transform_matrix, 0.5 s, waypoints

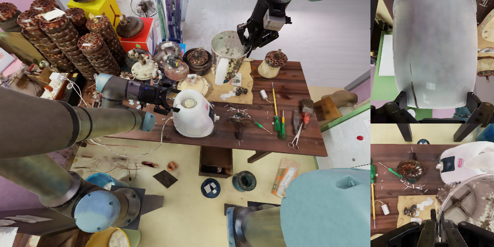R 549 -140 382, 0 11 -99, 2 99 11, 5. L 439 94 212, 5 -94 -34, 100 5 0, 88. Camera 77 10 773, 42 8 -91, 10 -99 -4
right matrix: -1.000 0.020 0.001 0.549 0.020 0.994 0.107 -0.140 0.001 0.107 -0.994 0.382; gripper: 0.005
left matrix: -0.014 0.999 0.047 0.439 0.343 0.049 -0.938 0.094 -0.939 0.003 -0.343 0.212; gripper: 0.088

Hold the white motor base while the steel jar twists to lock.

right matrix: -1.000 0.019 0.004 0.520 0.019 0.994 0.107 -0.038 -0.002 0.107 -0.994 0.386; gripper: 0.000
left matrix: -0.021 0.999 0.046 0.439 0.346 0.050 -0.937 0.094 -0.938 -0.004 -0.346 0.207
